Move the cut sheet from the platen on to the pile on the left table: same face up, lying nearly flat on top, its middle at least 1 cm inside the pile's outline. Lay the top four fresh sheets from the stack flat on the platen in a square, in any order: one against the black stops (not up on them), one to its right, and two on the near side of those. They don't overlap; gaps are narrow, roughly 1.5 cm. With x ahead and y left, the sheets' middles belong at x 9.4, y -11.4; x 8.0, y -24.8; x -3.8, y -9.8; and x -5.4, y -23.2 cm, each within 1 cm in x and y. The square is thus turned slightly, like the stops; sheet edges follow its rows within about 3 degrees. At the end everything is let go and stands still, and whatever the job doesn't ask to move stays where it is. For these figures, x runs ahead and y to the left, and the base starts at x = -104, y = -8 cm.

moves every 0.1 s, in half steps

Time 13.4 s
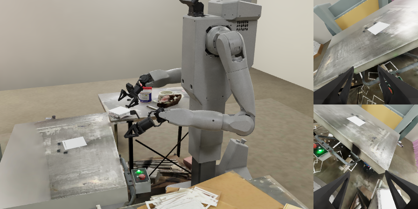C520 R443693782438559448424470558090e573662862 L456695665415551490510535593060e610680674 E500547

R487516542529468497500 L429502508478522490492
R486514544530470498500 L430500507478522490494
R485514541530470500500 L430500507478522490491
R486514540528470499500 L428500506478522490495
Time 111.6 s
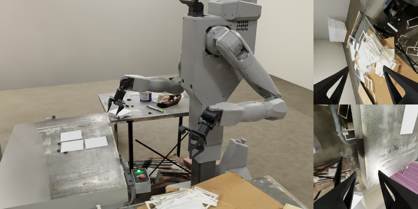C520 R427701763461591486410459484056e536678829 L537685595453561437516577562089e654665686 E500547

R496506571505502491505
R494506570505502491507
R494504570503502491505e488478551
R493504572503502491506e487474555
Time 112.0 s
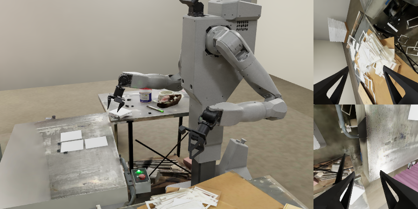C520 R426701775466593487408464484064e535675837 L537685595453561437516577562089e654665686 E500547

R492506580508504490505
R490506579506504489507
R493506572504502489505
R495508573506502489506e487470553
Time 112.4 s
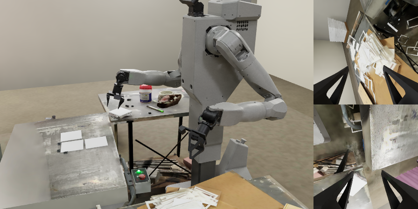C520 R425702790473596491405472485072e533670845 L537685595453561437516577562089e654665686 E500547

R494506575506502489505e485464560
R490502581507504492507
R490504579505504491505
R493506572504504489507e487464548
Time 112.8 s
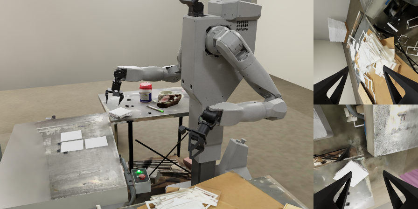C520 R423701805479598494403479486081e531664855 L537685595453561437516577562089e654665686 E500547

R496508571505504487505e483458553
R495506579510510484509
R492506580511520483507
R495518566506530483500e475466529
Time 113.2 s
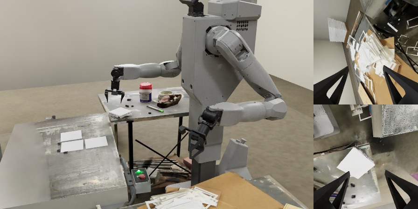C520 R424703819490600500401490492089e528658862 L537685595453561437516577562089e654665686 E500547

R495520560505536487500e476464532
R502530558509536486500
R502534554509536488500
R504536536507536488500e485488507
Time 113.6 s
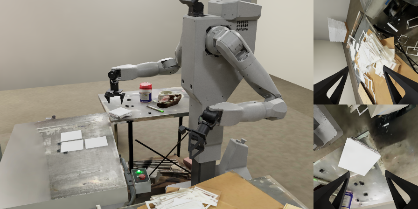C520 R424709830501600505401500517090e525654866 L537685595453561437516577562089e654665686 E500547

R507534522505538487500e480486508
R507528517507536488500
R498518523506536489500
R495512513505528493500
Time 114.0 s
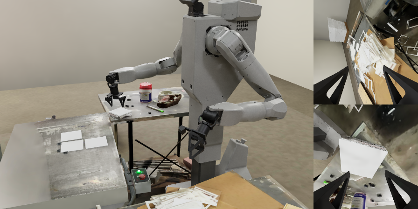C520 R427716833513599506410509542090e522653865 L537685595453561437516577562089e654665686 E500547

R497512508504520495500e484490503
R504516501503508497500e492490505
R502516505
R498514506
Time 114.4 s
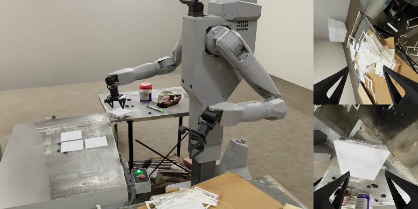C520 R428719834516599507414510549090e521652865 L537685595453561437516577562089e654665686 E500547

R499510502
R501510498
R503512497
R504518495e501498503
